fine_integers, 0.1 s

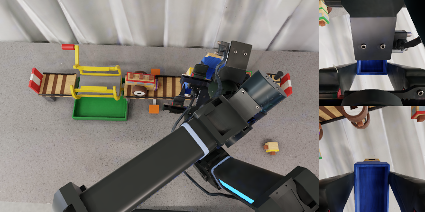R 415 -90 227, 96 -4 -28, 11 97 23, 52. L 420 -120 347, 85 4 -52, 10 96 25, 52. Camera 150 3 845, 33 1 -94, -1 -100 -1
41496,-9006,22656,2686,18343,1391,5186,42011,-12048,34705,2531,21056,2043,5198

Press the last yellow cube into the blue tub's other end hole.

41500,-9084,22619,2747,18350,1408,1126,42013,-12244,34730,2612,21096,1906,1148
